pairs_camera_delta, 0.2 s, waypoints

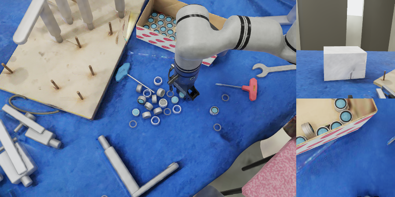R 99 -15 784, 7 31 95, 68 68 -27, 22. L -358 258 477, -48 -68 55, 86 -49 15, 63. Camera 742, 0 -37 -93

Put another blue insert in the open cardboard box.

R: position x=+0 y=-14 z=-34 rotation rx=+0.8 ry=+0.1 rz=-0.5 grip=-22
